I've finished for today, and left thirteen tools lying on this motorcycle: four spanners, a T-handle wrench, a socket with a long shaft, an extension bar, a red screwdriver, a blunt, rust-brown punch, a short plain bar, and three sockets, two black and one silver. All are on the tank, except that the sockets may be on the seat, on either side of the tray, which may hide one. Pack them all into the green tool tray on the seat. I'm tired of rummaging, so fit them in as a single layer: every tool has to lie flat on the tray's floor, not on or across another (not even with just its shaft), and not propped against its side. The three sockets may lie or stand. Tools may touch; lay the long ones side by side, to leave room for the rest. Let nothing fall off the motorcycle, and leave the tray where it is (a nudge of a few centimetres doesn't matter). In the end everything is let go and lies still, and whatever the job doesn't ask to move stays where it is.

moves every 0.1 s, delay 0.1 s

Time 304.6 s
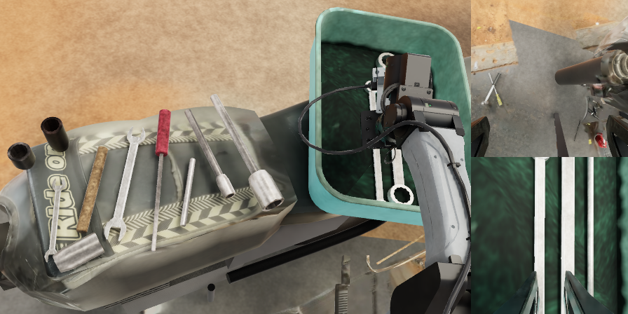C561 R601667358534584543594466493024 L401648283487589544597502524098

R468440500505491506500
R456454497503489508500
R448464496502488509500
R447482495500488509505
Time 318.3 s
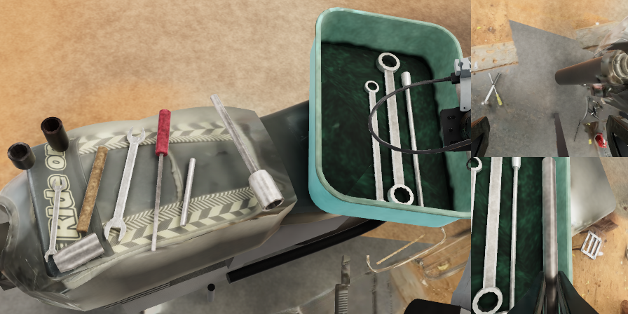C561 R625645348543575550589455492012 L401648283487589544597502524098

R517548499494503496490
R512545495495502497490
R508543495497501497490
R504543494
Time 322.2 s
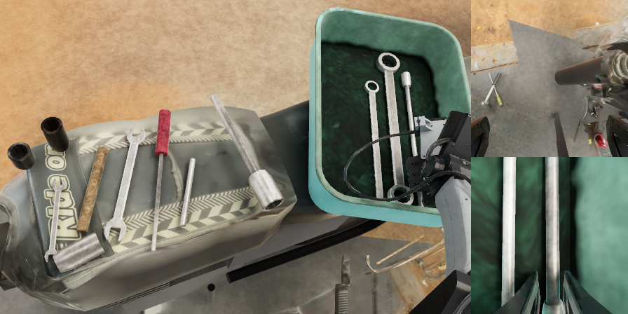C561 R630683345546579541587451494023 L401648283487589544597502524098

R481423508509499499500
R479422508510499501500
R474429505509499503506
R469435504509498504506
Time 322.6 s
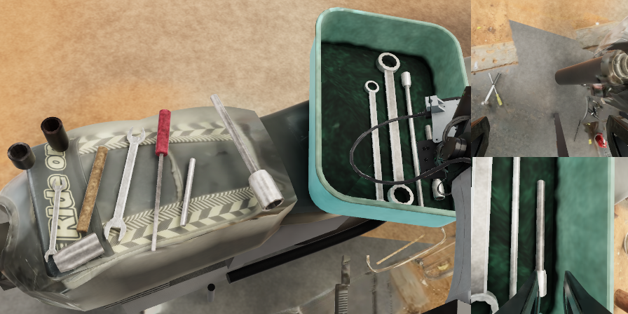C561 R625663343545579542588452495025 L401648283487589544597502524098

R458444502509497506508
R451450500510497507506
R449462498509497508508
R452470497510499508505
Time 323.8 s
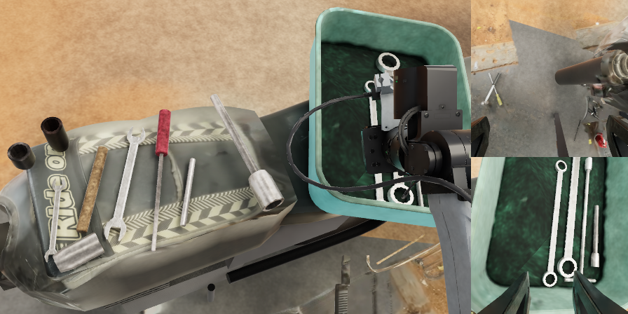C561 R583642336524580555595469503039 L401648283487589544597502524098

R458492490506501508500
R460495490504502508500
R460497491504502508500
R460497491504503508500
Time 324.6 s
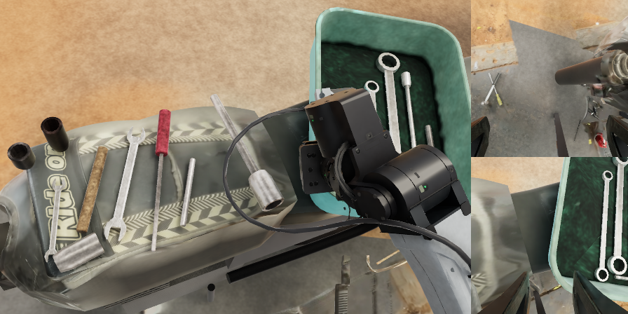C561 R556640328510579561598482508039 L401648283487589544597502524098

R459496495504503507500
R458497495504503507500
R459497495503503507500
R459497495503503507500
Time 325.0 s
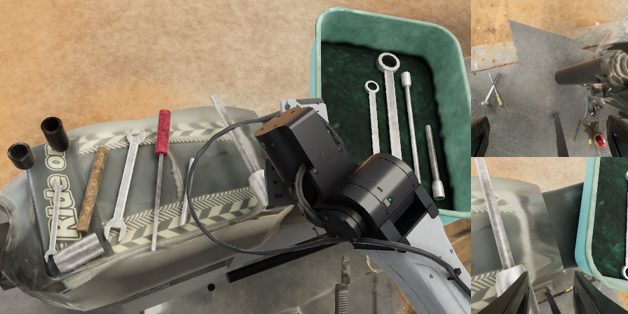C561 R543640324504578563599488510039 L401648283487589544597502524098

R457497494503503507500
R458497494503502506500
R458499494503503506500
R461500495503503505500
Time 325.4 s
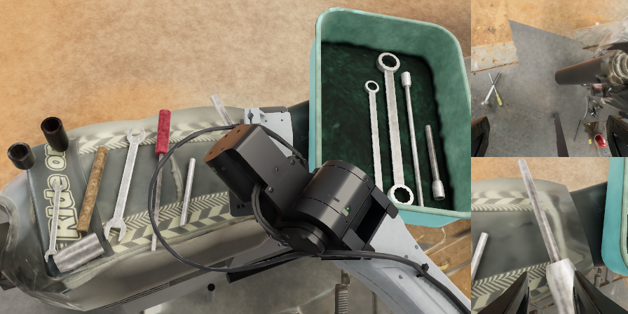C561 R529641320498577564599493511039 L401648283487589544597502524098

R465500495502503504500
R471500497502503504500
R475500497502503503500
R479500498502503503500
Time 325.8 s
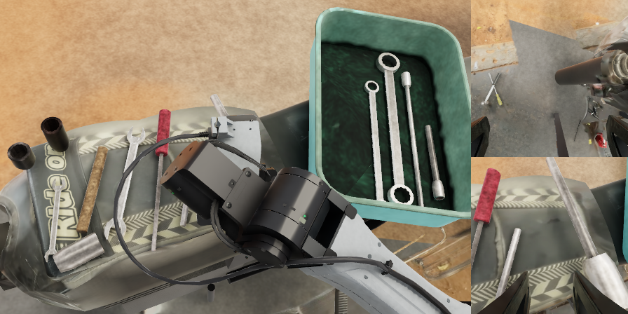C561 R520642318496577564599496511039 L401648283487589544597502524098

R481500499502502502500
R484500499
R484499499
R484499499
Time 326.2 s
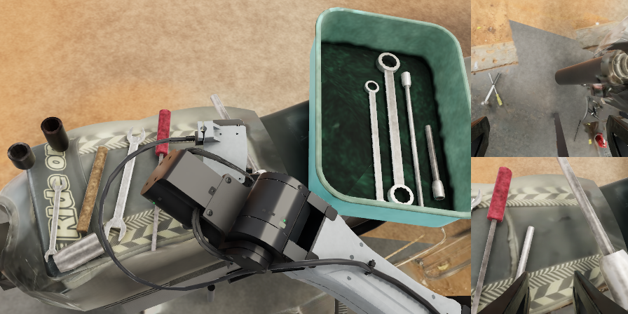C561 R515643317495576565599498510039 L401648283487589544597502524098

R485500499
R486501499
R488500499
R491499500
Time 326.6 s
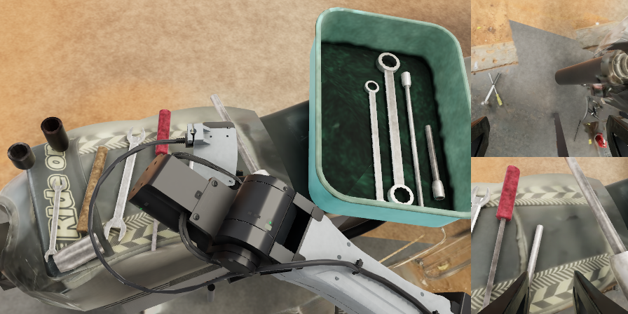C561 R513643316495576565599498510039 L401648283487589544597502524098

R492498500
R493498500
R493498500
R493499500
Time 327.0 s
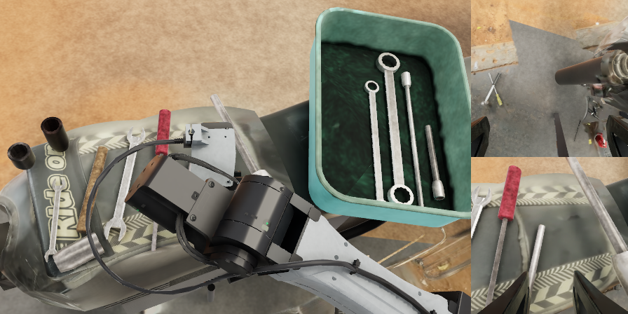C561 R512643316495576565600498510039 L401648283487589544597502524098

R495500501
R497500501
hold
hold
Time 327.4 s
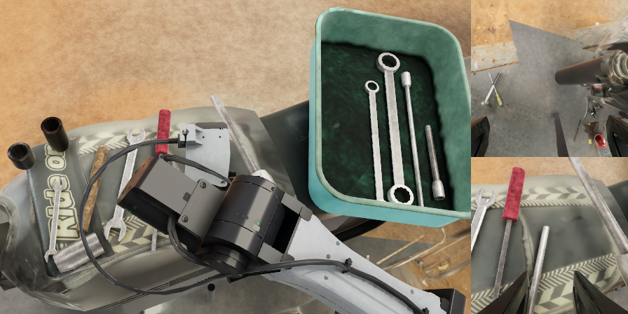C561 R510643316496575566600498509039 L401648283487589544597502524098

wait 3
R498502501
R496504502
R496505502
R495506503
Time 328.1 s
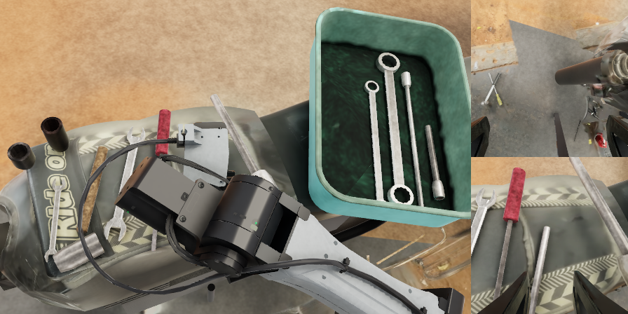C561 R510643316496575566600497509039 L401648283487589544597502524098

R494507504499500501500
R495507504
R495510504
R495511504
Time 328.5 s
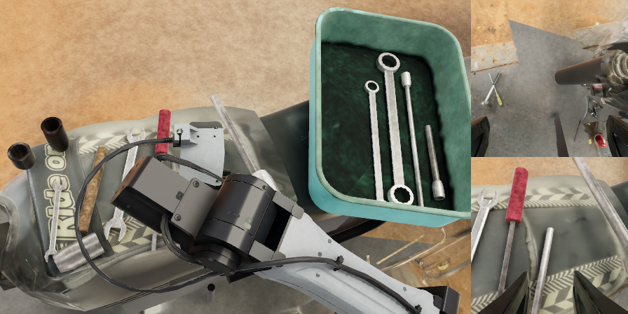C561 R509644317496575566600498509039 L401648283487589544597502524098

R497510503
R499514503
R499516503497499499500
R499515502497499499500
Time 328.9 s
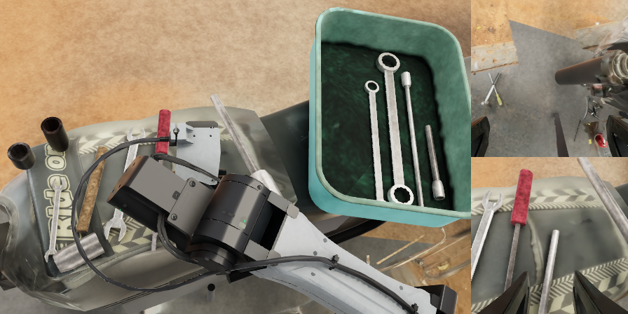C561 R507645318494575566600499509039 L401648283487589544597502524098

R500515501497499499500
R500515501497499499500
R501514501497499499500
R502513500
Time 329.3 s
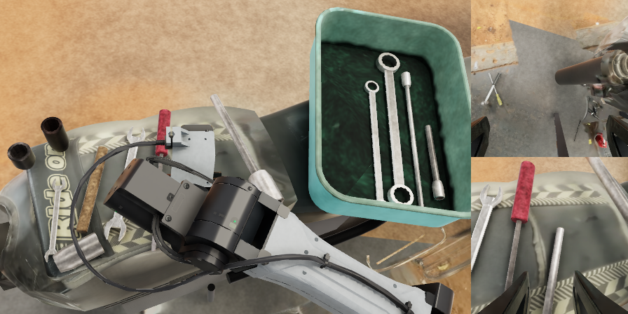C561 R506648318495575565600499509039 L401648283487589544597502524098

R502513500
R503511500
R504510500
R504510499
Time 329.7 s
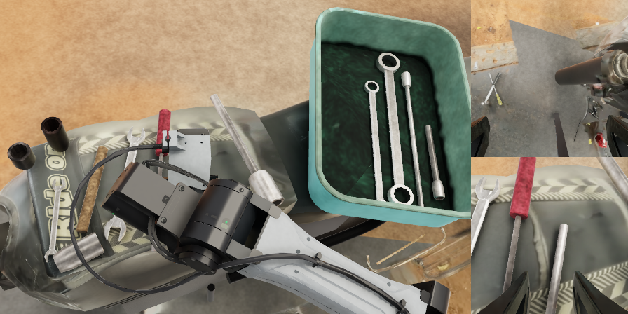C561 R505651318495576565600498510039 L401648283487589544597502524098

R505509499
R506506499
R506505499
R507504498
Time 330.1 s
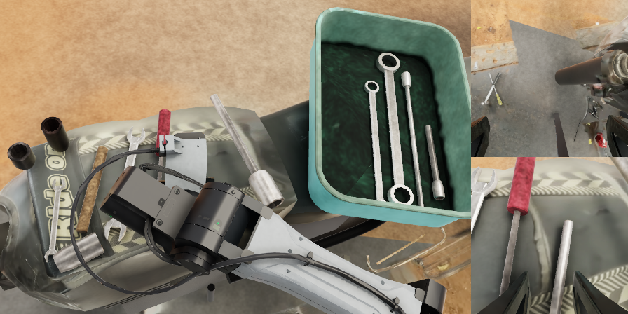C561 R505655318496576564599497510039 L401648283487589544597502524098

R507505498
R507506498
R507506498
R506506498
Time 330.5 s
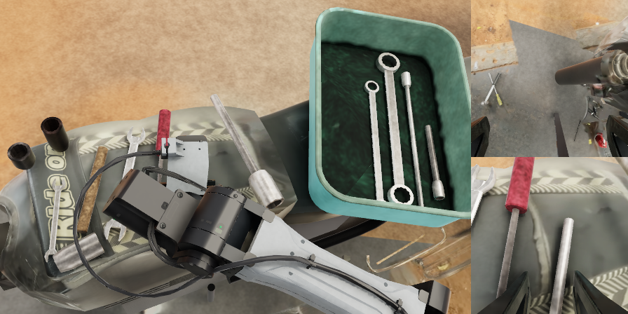C561 R505656318495576565600499510039 L401648283487589544597502524098

R506506498
R506506498
R507506499
R506506499
R500500500500500500500
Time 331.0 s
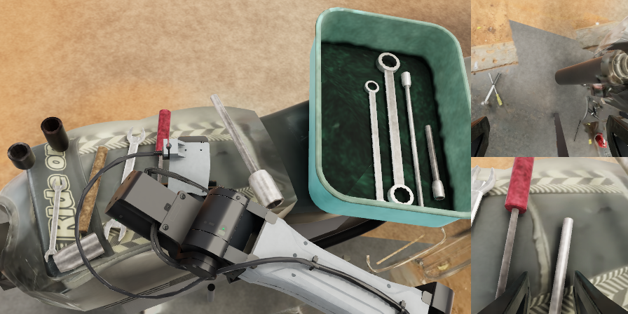C561 R505656318494575565600500510039 L401648283487589544597502524098

R500500500
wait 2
R500501500
R500502500
R500502500500500500462
R500502500500500500462
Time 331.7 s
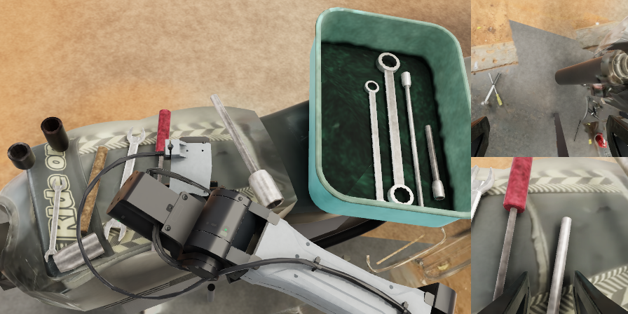C561 R505656318494575565600500510027 L401648283487589544597502524098

R500502500500500500486
R500502500500500500492
R500502500500500500492
R500502500500500500492
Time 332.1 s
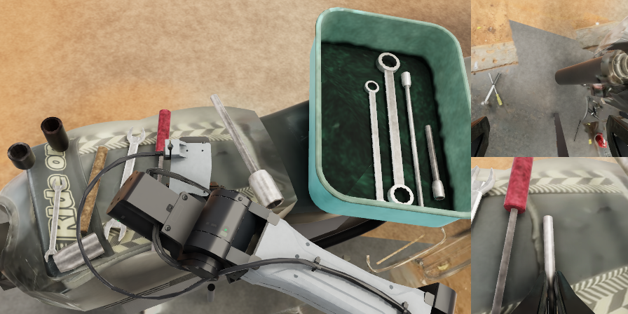C561 R505656318493575566600500510009 L401648283487589544597502524098

R500495500
R500489500
R501474500
R500461502
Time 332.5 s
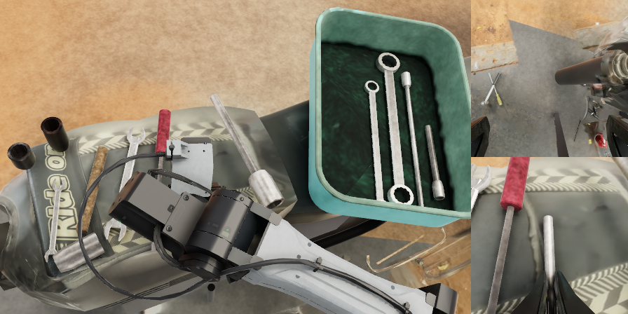C561 R507655317495576565600498510009 L401648283487589544597502524098

R509454503502500504492
R521456503503500504492
R518469504503500503492
R510476502503500504492
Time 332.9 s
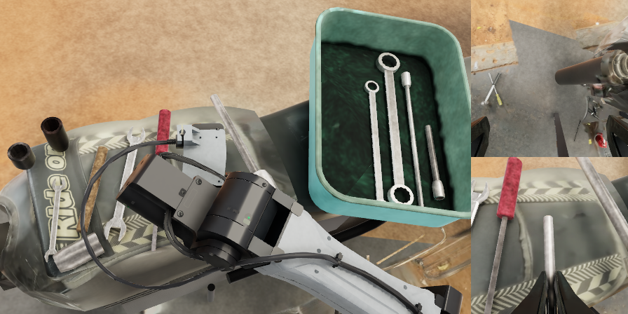C561 R511647318497577563600496509009 L401648283487589544597502524098

R504479500503499505492
R502481501503500505492
R502481501504500505492
R503481501504500505492
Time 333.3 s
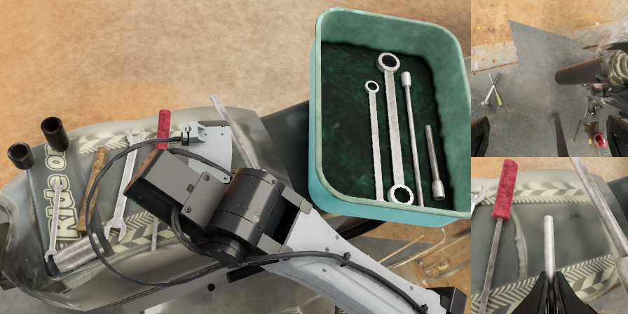C561 R512645318497578563599496510009 L401648283487589544597502524098

R503484501503500504492
R502489501503500502492
R501495501
hold
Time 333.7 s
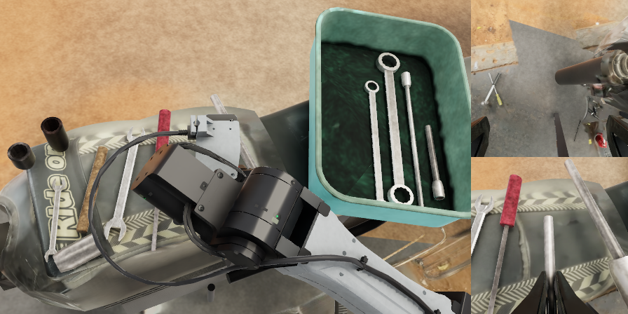C561 R513641318493576565600500510009 L401648283487589544597502524098

hold
hold
R512501506
R524501511500501500492
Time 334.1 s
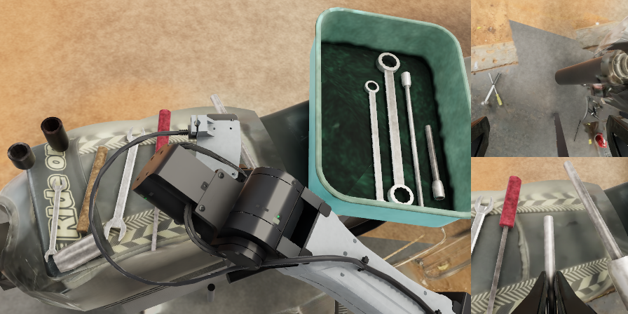C561 R513641318493575565600500510009 L401648283487589544597502524098

R536502514
R539505513498500499492
R534509511497499498492
R532512512496498498492
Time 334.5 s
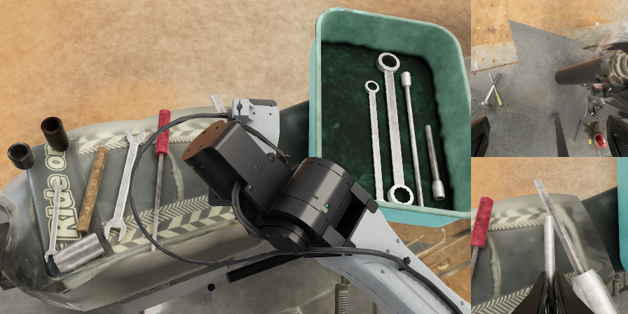C561 R526638324496573568600502505009 L401648283487589544597502524098

R532513513496497498492
R532513513496497498492
R531512512496497498492
R531512512495496498492
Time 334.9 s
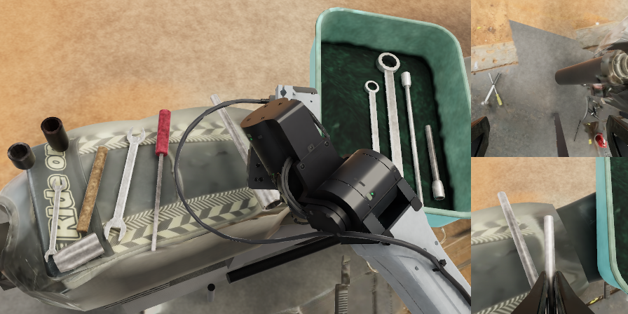C561 R539638330499573568600501501009 L401648283487589544597502524098

R530513513495496499492
R529513513496496500492
R528512513496496500492
R528512513496496500492
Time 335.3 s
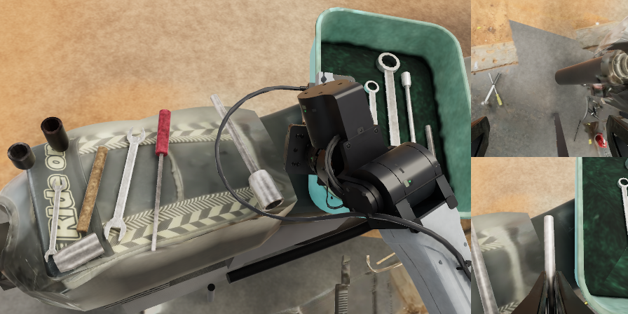C561 R553639336502573568600500498009 L401648283487589544597502524098

R528512514496496500492
R528513515496496501492
R527512515496496501492
R527513516496495502492
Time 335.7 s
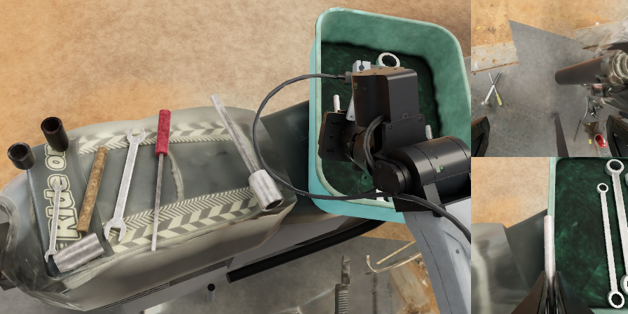C561 R566639341505573568600499494009 L401648283487589544597502524098

R527514518496495502492
R525514520496495502492
R525515522496495502492
R526511524497496503492
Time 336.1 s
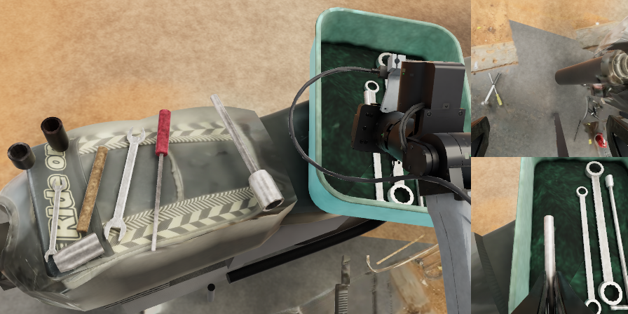C561 R579640346508574566600498491009 L401648283487589544597502524098

R527506524499496503492
R527504525500496503492
R528505525500496503492
R528505525500496503492
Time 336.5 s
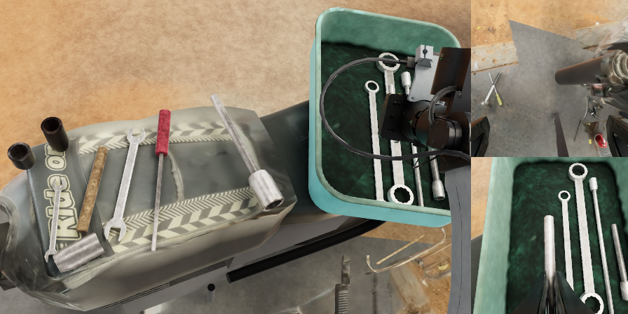C561 R592641351510575565599497489009 L401648283487589544597502524098

R529507525500496503492
R529507525500496503492
R529507525500496503492
R528515525500496504492
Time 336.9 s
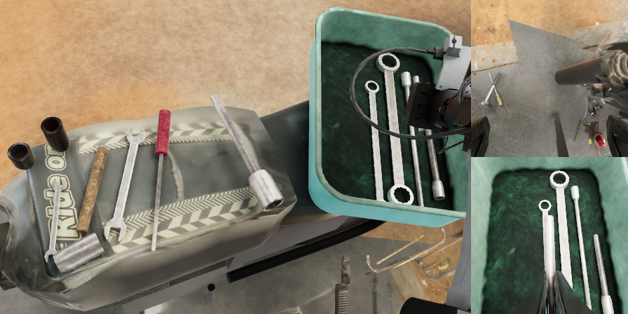C561 R605642357511575565599497486009 L401648283487589544597502524098

R527523524500496504492
R524527523500496504492
R518536519500496504492
R513545516499496504492
